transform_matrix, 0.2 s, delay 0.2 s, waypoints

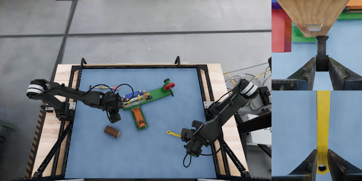R -167 -304 58, 1 0 -100, 94 -33 1, 13. L 22 137 66, 15 -37 -92, -94 -33 -3, 16. Camera -301 10 1031, 42 1 -91, 0 -100 -1
right matrix: 0.330 0.944 0.008 -0.167 0.944 -0.330 0.004 -0.304 0.006 0.006 -1.000 0.058; gripper: 0.013
left matrix: 0.295 -0.943 0.154 0.022 -0.869 -0.332 -0.367 0.137 0.397 -0.026 -0.918 0.066; gripper: 0.016

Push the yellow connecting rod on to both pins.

right matrix: 0.337 0.941 0.007 -0.168 0.941 -0.337 0.004 -0.304 0.006 0.005 -1.000 0.058; gripper: 0.000
left matrix: 0.293 -0.944 0.153 0.023 -0.870 -0.329 -0.366 0.138 0.396 -0.026 -0.918 0.066; gripper: 0.029
